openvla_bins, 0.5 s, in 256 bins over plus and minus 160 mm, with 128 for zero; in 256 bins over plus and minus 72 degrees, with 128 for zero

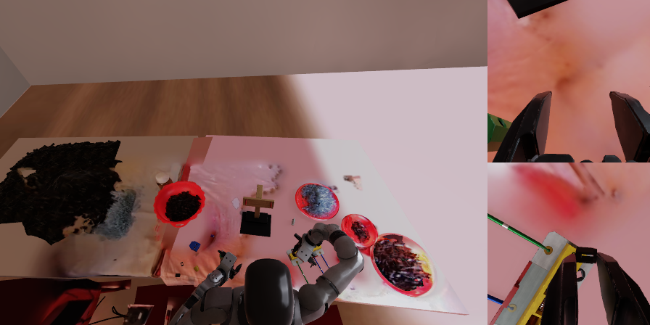R 223 393 978, -40 71 57, -78 -60 19, 15. L -34 438 1004, 52 -8 85, 77 47 -42, 45. Camera 1077, 1 -65 -76

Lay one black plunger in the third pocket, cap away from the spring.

141 119 135 128 172 159 0 128 128 128 128 128 128 145
